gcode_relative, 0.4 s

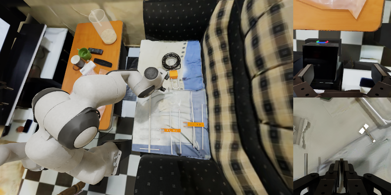R 470 -627 168, 14 -10 -99, -59 -81 0, 5. L 329 277 413, 0 0 -100, -100 -2 0, 85. Camera 144 -641 1034, 28 11 -95, 3 -99 -11

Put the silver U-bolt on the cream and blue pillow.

T1 G91 G1 X39.5 Y6.2 Z6.7 A0.0 B-0.3 C0.4 S0.0
